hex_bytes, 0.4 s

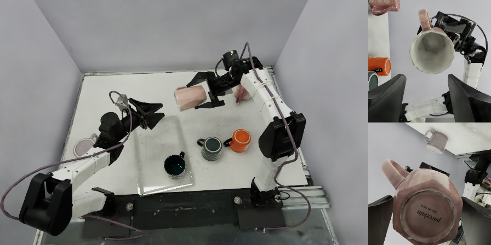R 33 640 494, -74 67 5, 34 43 -83, 82. L -104 653 440, 70 1 72, -1 -100 2, 57. Camera 919, -1 86 51, 100 1 0

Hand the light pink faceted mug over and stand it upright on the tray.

8058018007EE81780284380B7FC7FF800800800524
